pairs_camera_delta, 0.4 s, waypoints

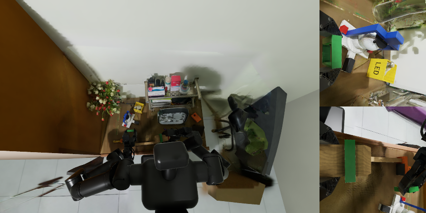R 27 262 1205, -62 36 69, -12 -92 37, 54. L -243 202 1255, -6 -54 84, 100 -7 3, 54. Camera 1344, 0 -33 -94

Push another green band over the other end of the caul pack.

R: position x=+21 y=+44 z=-6 rotation rx=+14.2 ry=-9.0 rz=-27.8 grip=-41 | L: position x=+56 y=-42 z=-57 rotation rx=+24.7 ry=+1.7 rz=+17.5 grip=-41
